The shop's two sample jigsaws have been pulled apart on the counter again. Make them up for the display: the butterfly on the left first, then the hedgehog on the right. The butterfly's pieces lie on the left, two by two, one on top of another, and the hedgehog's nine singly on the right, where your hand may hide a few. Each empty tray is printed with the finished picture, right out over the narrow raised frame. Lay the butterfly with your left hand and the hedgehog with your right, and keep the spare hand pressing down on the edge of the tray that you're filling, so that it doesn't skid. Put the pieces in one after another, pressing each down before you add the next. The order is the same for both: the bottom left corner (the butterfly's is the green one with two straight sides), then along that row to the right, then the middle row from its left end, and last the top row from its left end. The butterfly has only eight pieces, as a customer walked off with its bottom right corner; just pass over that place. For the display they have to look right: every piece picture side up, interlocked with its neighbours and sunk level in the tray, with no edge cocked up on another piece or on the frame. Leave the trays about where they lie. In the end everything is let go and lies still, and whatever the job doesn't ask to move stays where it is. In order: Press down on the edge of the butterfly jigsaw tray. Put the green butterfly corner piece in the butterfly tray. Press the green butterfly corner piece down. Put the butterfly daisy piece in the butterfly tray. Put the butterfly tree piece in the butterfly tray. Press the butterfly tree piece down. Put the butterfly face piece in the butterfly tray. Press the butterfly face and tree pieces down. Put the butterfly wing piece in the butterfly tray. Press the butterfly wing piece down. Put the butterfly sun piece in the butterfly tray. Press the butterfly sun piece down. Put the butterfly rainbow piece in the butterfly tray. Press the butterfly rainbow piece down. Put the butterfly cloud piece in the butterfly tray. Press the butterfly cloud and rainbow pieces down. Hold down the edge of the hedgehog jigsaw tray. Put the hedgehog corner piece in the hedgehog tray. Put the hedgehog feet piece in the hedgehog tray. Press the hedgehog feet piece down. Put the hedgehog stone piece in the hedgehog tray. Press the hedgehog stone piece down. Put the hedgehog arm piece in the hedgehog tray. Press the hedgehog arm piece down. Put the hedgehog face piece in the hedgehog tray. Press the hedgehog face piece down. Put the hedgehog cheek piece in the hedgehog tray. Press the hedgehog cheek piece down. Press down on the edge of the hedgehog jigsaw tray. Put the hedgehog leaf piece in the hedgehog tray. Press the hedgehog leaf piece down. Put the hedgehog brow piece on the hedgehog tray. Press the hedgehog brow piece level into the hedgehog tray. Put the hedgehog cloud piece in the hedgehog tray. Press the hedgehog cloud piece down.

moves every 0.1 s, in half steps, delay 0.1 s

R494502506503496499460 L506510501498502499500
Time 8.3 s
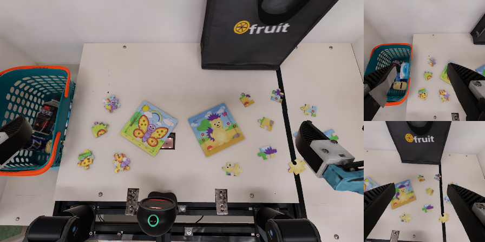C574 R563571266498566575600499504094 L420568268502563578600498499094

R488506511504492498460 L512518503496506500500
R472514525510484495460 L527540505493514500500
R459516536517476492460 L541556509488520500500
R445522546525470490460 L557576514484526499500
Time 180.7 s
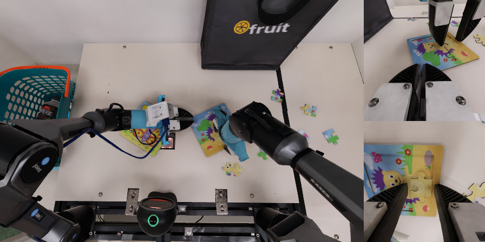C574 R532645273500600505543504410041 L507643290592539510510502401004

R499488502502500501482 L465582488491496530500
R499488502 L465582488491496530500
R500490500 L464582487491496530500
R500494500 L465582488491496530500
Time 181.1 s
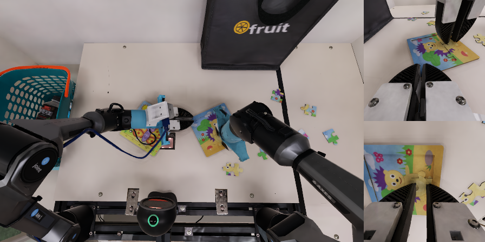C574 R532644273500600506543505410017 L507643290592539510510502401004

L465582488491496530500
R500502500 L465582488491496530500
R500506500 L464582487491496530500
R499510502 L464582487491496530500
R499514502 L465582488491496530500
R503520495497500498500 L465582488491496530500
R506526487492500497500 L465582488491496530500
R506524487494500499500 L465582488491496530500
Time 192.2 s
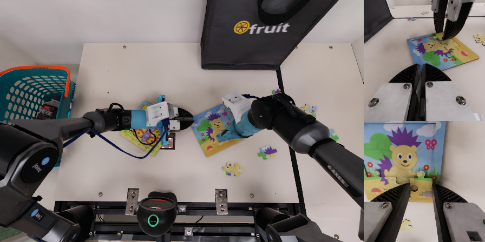C574 R542645277495600502590503544037 L507643290592539510510502401004

L464582487491496530500
L465582488491496530500
L465582488491496530500
L465582488491496530500
L465582488491496530500
L464582487491496530500
L464582487491496530500
L465582488491496530500
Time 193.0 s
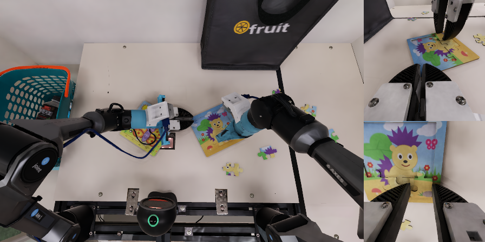C574 R542645277495600501590504543037 L507643290592539510510502401004

R508490503 L465582488491496530500
R514480504 L465582488491496530500
R511482502 L465582488491496530500
R503486499 L464582487491496530500
R498492496 L465582488491496530500
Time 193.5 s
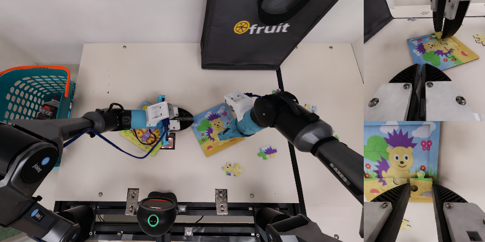C574 R543645278495600502591504542037 L507643290592539510510502401004

R496496495 L465582488491496530500
R494498494 L464582487491496530500
R494502494 L464582487491496530500
R494502494 L465582488491496530500
R494504491 L465582488491496530500
R494504491 L464582487491496530500
R495504492 L464582487491496530500
R496502495 L465582488491496530500
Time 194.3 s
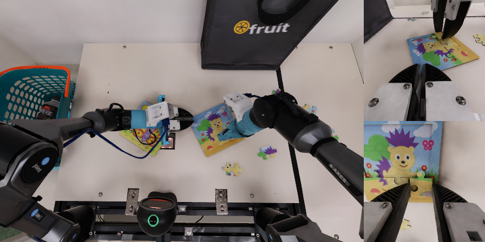C574 R543645278495600502590504543037 L507643290592539510510502401004

R496502495 L465582488491496530500
R498502496 L464582487491496530500
L464582487491496530500
L465582488491496530500
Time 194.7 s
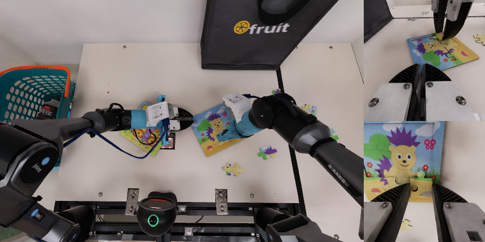C574 R542645277495600502590504543037 L507643290592539510510502401004

L465582488491496530500
L465582488491496530500
L464582487491496530500
R500500500500502500514 L464582487491496530500
R500500500500502500509 L464582487491496530500
L465582488491496530500
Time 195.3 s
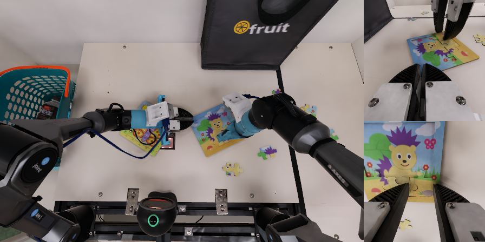C574 R542645277495600502590504543042 L507643290592539510510502401004

L465582488491496530500
L465582488491496530500
L465582488491496530500
R500492500 L464582487491496530500
R500486500 L465582488491496530500
R500486500 L465582488491496530500
R500488500 L464582487491496530500
R501488503503498499470 L465582488491496530500
R501486503503498499470 L465582488491496530500
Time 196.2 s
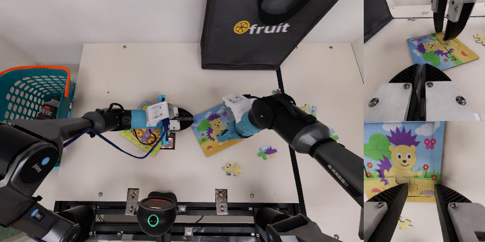C574 R542645277495600502591504542040 L507643290592539510510502401004

R501488503503500499483 L464582487491496530500
R502490501 L464582487491496530500
R502492501 L465582488491496530500
R502494501 L465582488491496530500
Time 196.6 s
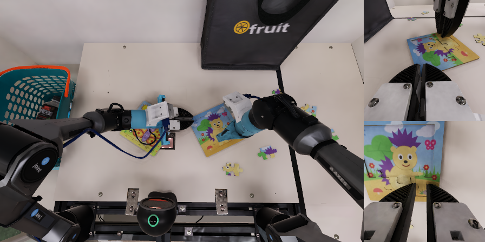C574 R542644277495600503591504542017 L507643290592539510510502401004

R502496501 L464582487491496530500
R502500501 L464582487491496530500
R502506501 L465582488491496530500
R500510500 L465582488491496530500
R500514500 L464582487491496530500
R503520492494498499500 L464582487491496530500
R506526487492498497500 L465582488491496530500
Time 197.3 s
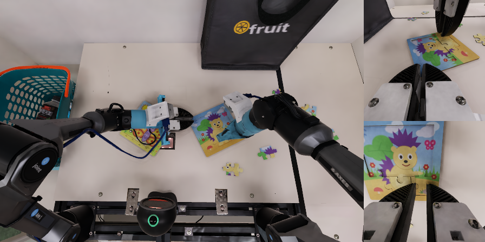C574 R542644277495600503591504542017 L507643290592539510510502401004

R506524487492500497500 L465582488491496530500
R505520489 L464582487491496530500
R503516492 L464582487491496530500
R503514492 L465582488491496530500
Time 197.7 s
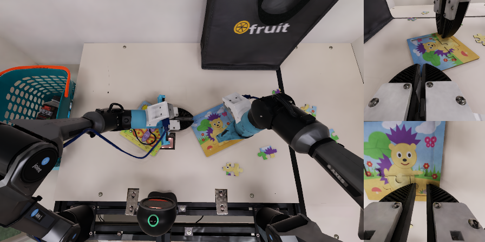C574 R542645277495600501591504542017 L507643290592539510510502401004

R504514493 L465582488491496530500
R504514493 L464582487491496530500
R504512493 L465582488491496530500
R501512494 L465582488491496530500
R501510494 L465582488491496530500
R501510494 L464582487491496530500
R500500500502500501500 L465582488491496530500
R497490508503500502500 L465582488491496530500
R499484506 L464582487491496530500
R497476505 L464582487491496530500
R509466515503506502535 L465582488491496530500
R524456527503512502535 L465582488491496530500
R554452553504528500522 L464582487491496530500
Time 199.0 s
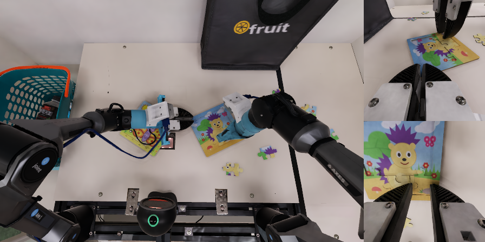C574 R543644277496600500591504541039 L507643290592539510510502401004

R580454571504540500505 L464582487491496530500
R605464589504552500500 L465582488491496530500
R621476597502558501500 L465582488491496530500
R629486602502562501500 L465582488491496530500
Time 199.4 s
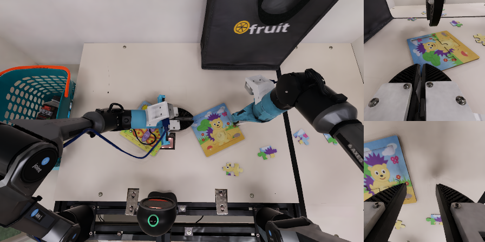C574 R556639289496600503598504519052 L507643290592539510510502401004

R631490603502562501500 L464582487491496530500
R620498594502558501500 L464582487491496530500
R611504586500554500500 L464582487491496530500
R582508561500540500500 L465582488491496530500
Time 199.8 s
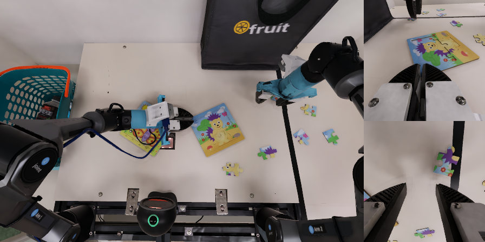C574 R576641306497600504599504485052 L507643290592539510510502401004

R558508543500530500500 L465582488491496530500
R533504523502516501500 L465582488491496530500
R519502514502510501500 L464582487491496530500
R511494509 L464582487491496530500
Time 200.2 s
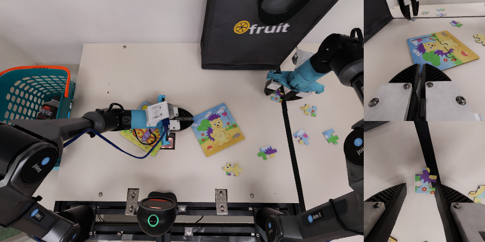C574 R585645312497600503595504470052 L507643290592539510510502401004

R508488510 L465582488491496530500
R508484510 L465582488491496530500
R506484509 L465582488491496530500
R506484509 L465582488491496530500
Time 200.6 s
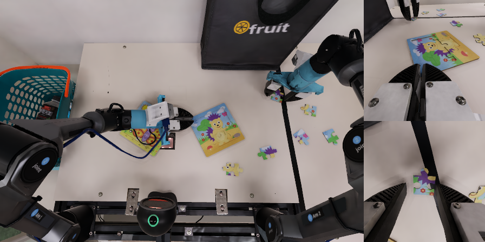C574 R585646312497600503595503469052 L507643290592539510510502401004

R505486508 L464582487491496530500
R502488504 L464582487491496530500
R499492502 L465582488491496530500
R498494499 L465582488491496530500
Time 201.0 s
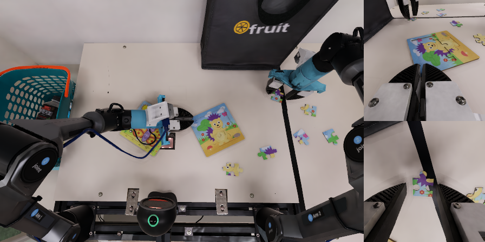C574 R586645313498600504595504468052 L507643290592539510510502401004

R500496500 L465582488491496530500
R500496500 L465582488491496530500
L465582488491496530500
L465582488491496530500
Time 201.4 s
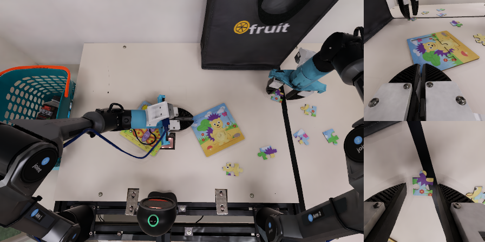C574 R586644313498600504595504468052 L507643290592539510510502401004

L464582487491496530500
L464582487491496530500
L465582488491496530500
R499508497 L465582488491496530500
R501518494 L464582487491496530500
R501520494 L465582488491496530500
R502520497 L465582488491496530500
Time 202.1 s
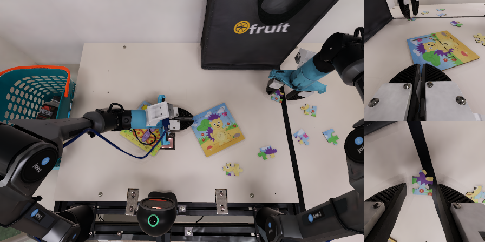C574 R586645312497600503595504468052 L507643290592539510510502401004

R501514503 L464582487491496530500
R500512504 L464582487491496530500
R499512502 L464582487491496530500
R499512502 L465582488491496530500
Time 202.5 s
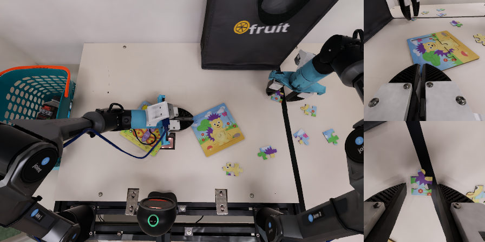C574 R587646312497600504595504468052 L507643290592539510510502401004

R499512502 L465582488491496530500
R499510502 L465582488491496530500
R500508500 L465582488491496530500
R498506499 L465582488491496530500
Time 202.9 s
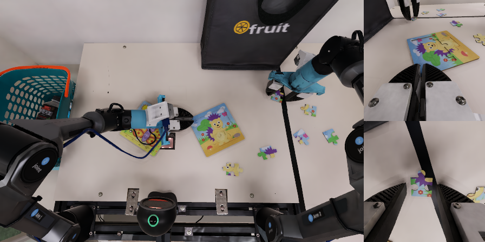C574 R587646312498600504595504468052 L507643290592539510510502401004

R498504499 L464582487491496530500
L464582487491496530500
L465582488491496530500
L465582488491496530500
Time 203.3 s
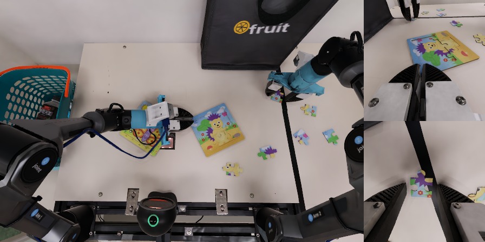C574 R587647312497600504595504468052 L507643290592539510510502401004

L464582487491496530500
R500500500501500498481 L464582487491496530500
R500500500501500498481 L465582488491496530500
R500500500501500498490 L465582488491496530500
L464582487491496530500
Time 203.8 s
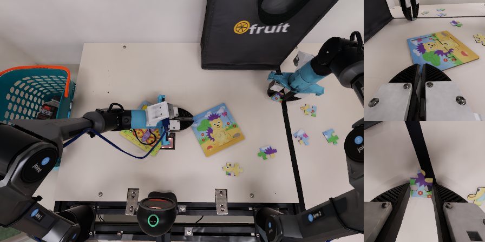C574 R587647312498600504595504468037 L507643290592539510510502401004

L464582487491496530500
L465582488491496530500
R500492500500500500506 L465582488491496530500
R500484500 L464582487491496530500
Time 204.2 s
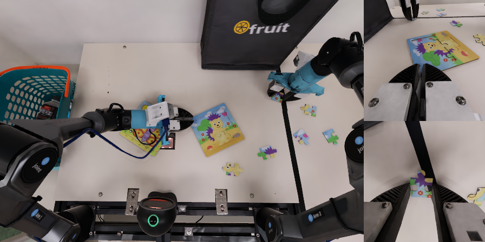C574 R587647312498600504595504468037 L507643290592539510510502401004

R488474493500504500500 L464582487491496530500
R478464486500508500500 L465582488491496530500
R449462473500518500500 L465582488491496530500
R428466457499524502500 L464582487491496530500
R401474443496534502500 L465582488491496530500
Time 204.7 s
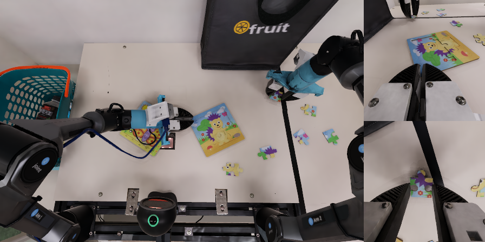C574 R581643310498600506593504462037 L507643290592539510510502401004

R387478436497540501500 L465582488491496530500
R374482433500546500500 L464582487491496530500
R367484433502550501500 L464582487491496530500
R364488431502552501500 L465582488491496530500
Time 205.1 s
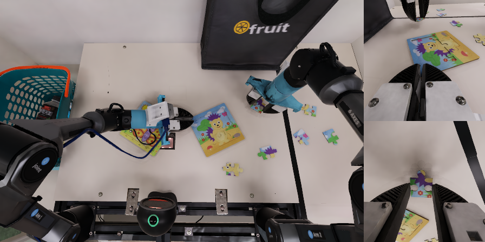C574 R561640299499600504582503443037 L507643290592539510510502401004

R364490431502554501500 L465582488491496530500
R369494434502552501500 L464582487491496530500
R377498437502550501500 L464582487491496530500
R393500445500544500500 L465582488491496530500
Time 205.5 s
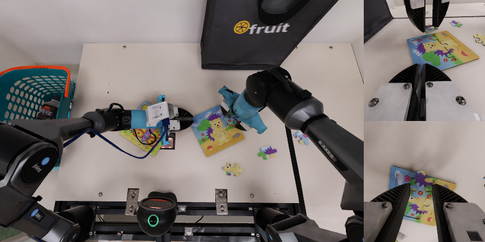C574 R537639287500600504563503423037 L507643290592539510510502401004

R407502453500538500500 L465582488491496530500
R433506468500528500500 L464582487491496530500
R454510476501522498500 L464582487491496530500
R477514488501512498500 L465582488491496530500
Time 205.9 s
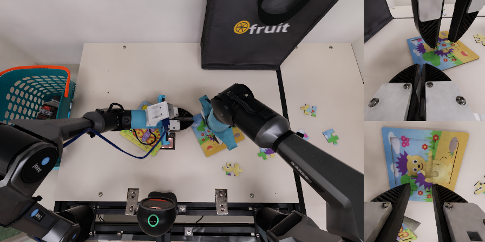C574 R522640279500600504547504412037 L507643290592539510510502401004

R490518494499506497500 L465582488491496530500
R496520495 L464582487491496530500
R498520496 L465582488491496530500
R499514497 L465582488491496530500
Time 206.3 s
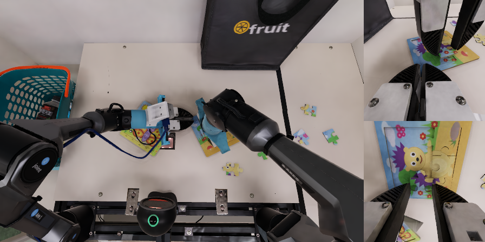C574 R519642278500600505543504410037 L507643290592539510510502401004

R503508499 L464582487491496530500
R503504499 L464582487491496530500
R503502499 L465582488489496529500
R504502500 L465582488491496530500
R504502500 L465582488491496530500
L464582487491496530500
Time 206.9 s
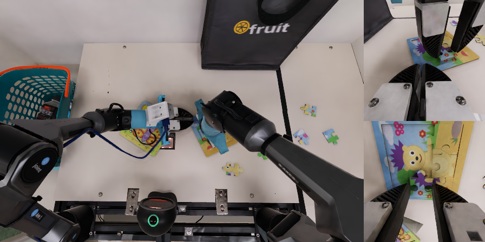C574 R519643278501600505543504410037 L507643290592539510510502401004

L465582488491496530500
L465582488491496530500
L464582487491496530500
L464582487491496530500
R497502501 L465582488491496530500
R496506500 L465582488491496530500
R494510499 L464582487491496530500
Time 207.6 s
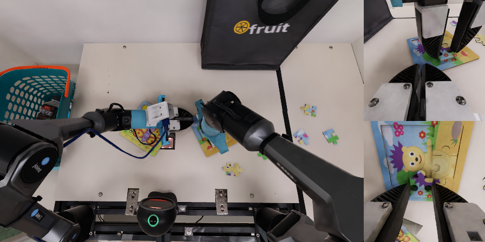C574 R519644278501600504544503410037 L507643290592539510510502401004

R493510500502502501500 L464582487491496530500
R494506501 L465582488491496530500
R497504501 L465582488491496530500
L465582488491496530500
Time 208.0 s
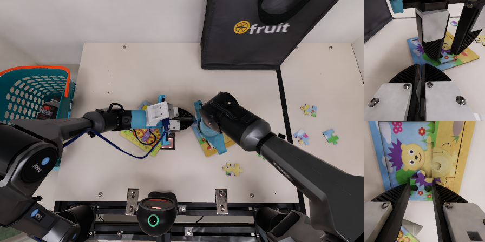C574 R518645278502600504543503410037 L507643290592539510510502401004

L464582487491496530500
R501504498 L464582487491496530500
R501504498 L465582488491496530500
L465582488491496530500
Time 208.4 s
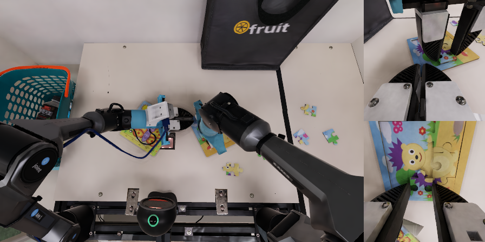C574 R518645278501600505543504410037 L507643290592539510510502401004

L464582487489496529500
L464582487491496530500
L465582488491496530500
R500500500500500500514 L465582488491496530500
R500500500500500500509 L465582488491496530500
